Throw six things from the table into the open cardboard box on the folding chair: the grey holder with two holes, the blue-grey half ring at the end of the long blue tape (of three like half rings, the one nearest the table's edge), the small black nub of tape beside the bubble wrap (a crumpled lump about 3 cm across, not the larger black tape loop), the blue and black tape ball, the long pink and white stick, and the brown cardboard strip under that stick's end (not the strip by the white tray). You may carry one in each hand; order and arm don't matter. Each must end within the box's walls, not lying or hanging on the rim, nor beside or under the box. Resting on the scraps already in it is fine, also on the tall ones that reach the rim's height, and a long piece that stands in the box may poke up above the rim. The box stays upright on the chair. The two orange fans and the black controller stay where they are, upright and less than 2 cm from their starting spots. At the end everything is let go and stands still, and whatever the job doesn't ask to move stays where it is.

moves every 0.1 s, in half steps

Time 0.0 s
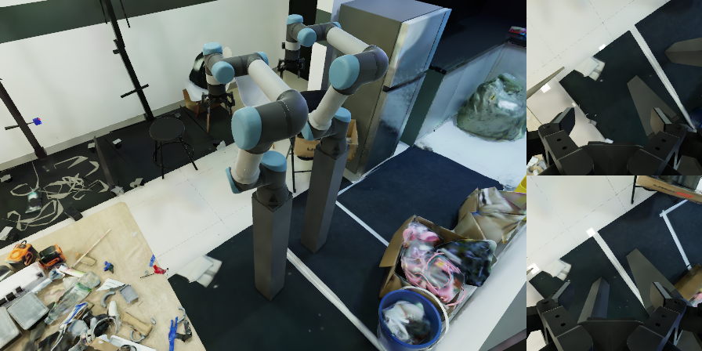C545 R541690632498600499600502509085 L454690542500600500600500507085

L489508491500498500485
L480516483500498500485
L454538462500494500486
L437552447500492500500
L413572426498488499500
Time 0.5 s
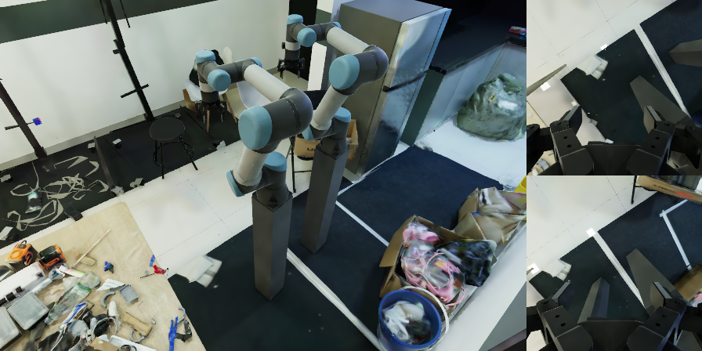C545 R541690632498600499600502509085 L445697535499600501599501511070

L404580418498488499500
L397586412498488499500
L398586410500488500500
L398586410500486500500
L398588410498486499500
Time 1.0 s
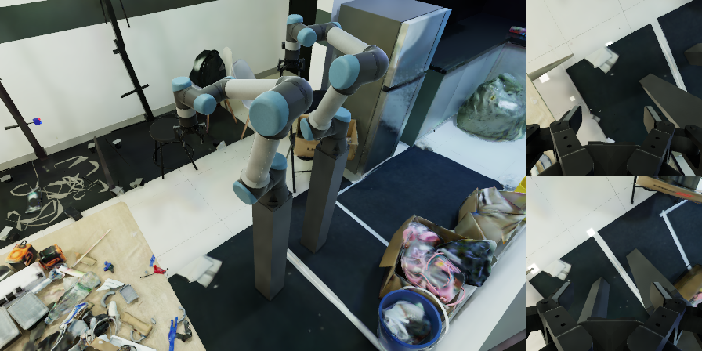C545 R541690632498600499600502509085 L421716516499600501598501521070

L399588409498486499500
L401588407500488497500
L402586406501486498500
L405586405501486498500
L409586401500486500500
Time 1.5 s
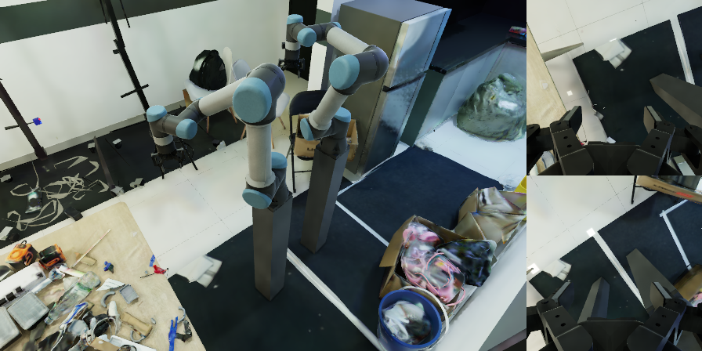C545 R541690632498600499600502509085 L400733497499600501595500530070

L411584398498488499500
L418584393498486499500
L422584389498486499500
L430586383500486500500
L434584381501486498500
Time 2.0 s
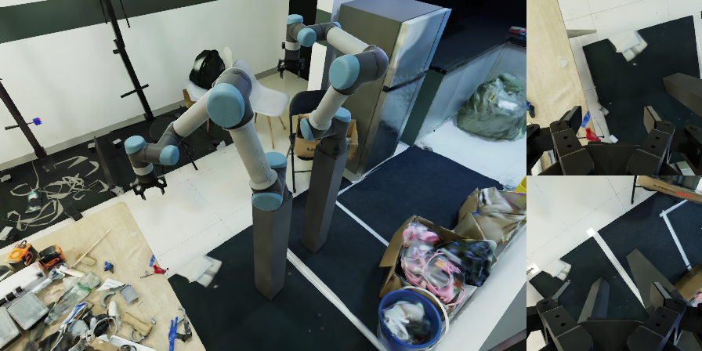C545 R541690632498600499600502509085 L379754470499600500591501541070

L441584376501486498500
L442584375500486497500
L447584373498486499500
L448584374500486500500
L451582371500486500500
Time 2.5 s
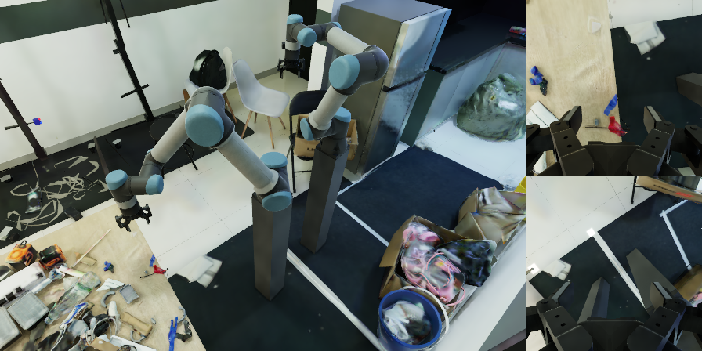C545 R541690632498600499600502509085 L367770445499600500587500550070

L451584371501486498500
L451584371501486498500
L452584373501486498500
L457576385500488497500
L464568399500488497500
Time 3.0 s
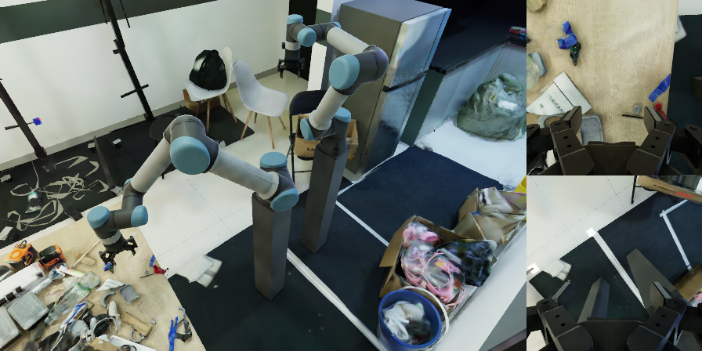C545 R541690632498600499600502509085 L353789414499600501580500560070

L477550429500492497500
L487538451
L497520479
L502512489
L507506498
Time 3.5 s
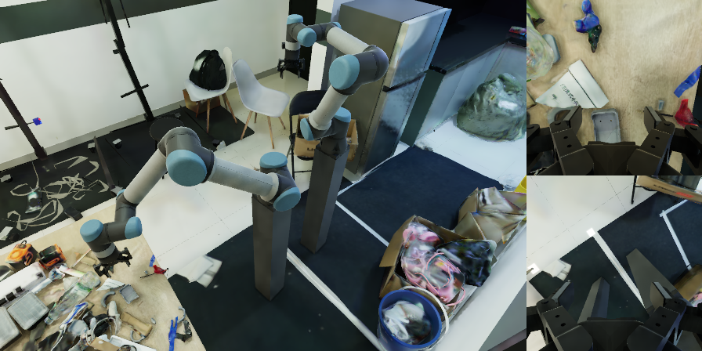C545 R541690632498600499600502509085 L350795406500600501579500562070

L507506498
L506506500
L504506498
L504504498
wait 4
L505504491502496501500
L512510481
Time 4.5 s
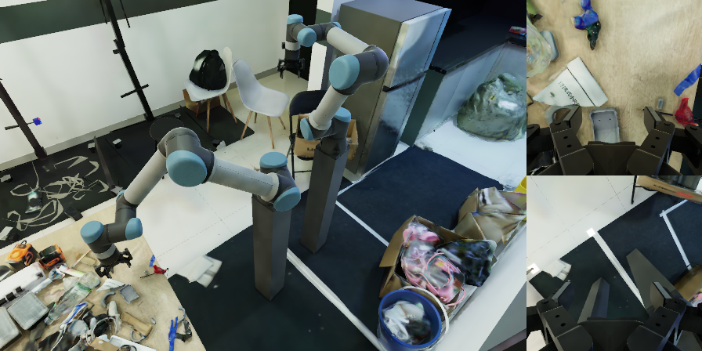C545 R541690632498600499600502509085 L351795405500600501578499562070

L523520459502490501500
L530526441500488500500
L535530430500484500500
L535530430500486500500
L526524446500490500500
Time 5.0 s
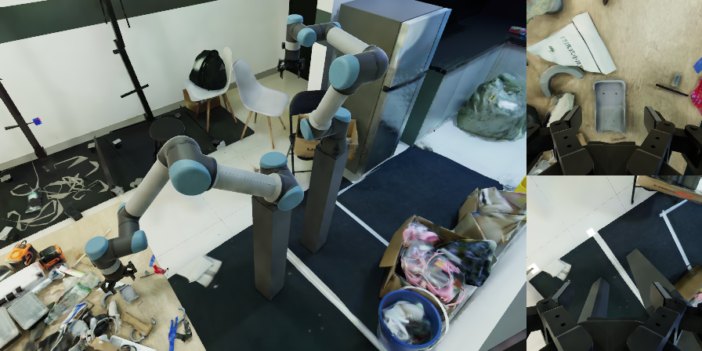C545 R541690632498600499600502509085 L358802391500600501572499570070

L517516462499492502500
L506506484
L501502493
hold
hold
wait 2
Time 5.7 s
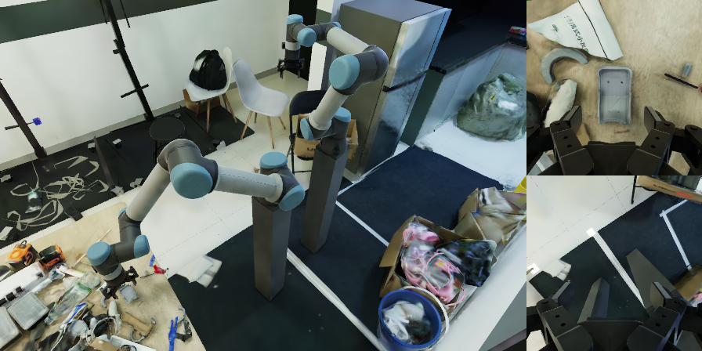C545 R541690632498600499600502509085 L360803388500600501570500572070

L503518500500502500490
L504534501500502500490
L504548501500502500490
L502548501
L500542500
